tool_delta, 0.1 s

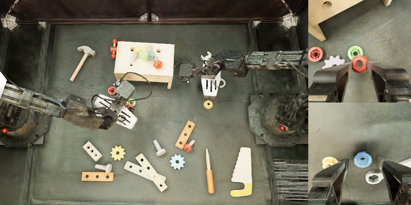R 203 914 353, 0 100 0, 10 0 99, 55. L -97 874 257, 31 84 45, 82 0 -57, 26. Camera 932, 0 95 30, 100 0 0

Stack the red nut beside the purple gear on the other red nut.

R500500500500500500500 L508460505493500512474
